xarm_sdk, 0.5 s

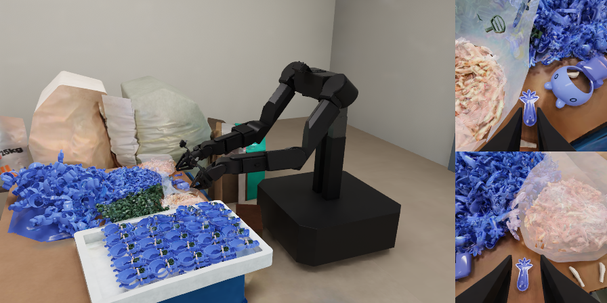R 685 -92 70, 84 -12 -53, -13 -99 1, 31. L 674 117 51, 73 -27 -63, -34 -94 1, 16. Camera 1088 1679 811, -33 -88 -34, -94 35 0
right.set_servo_cartesian([685.0, -91.6, 69.8, 178.8, -58.3, -6.5])
right.set_gripper_position(265)
left.set_servo_cartesian([673.5, 116.9, 51.2, 179.3, -51.0, -19.5])
left.set_gripper_position(136)

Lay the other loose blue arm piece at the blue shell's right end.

right.set_servo_cartesian([686.7, -83.4, 71.6, 179.4, -58.2, -6.6])
right.set_gripper_position(274)
left.set_servo_cartesian([670.3, 115.0, 41.8, 178.9, -50.2, -19.5])
left.set_gripper_position(0)
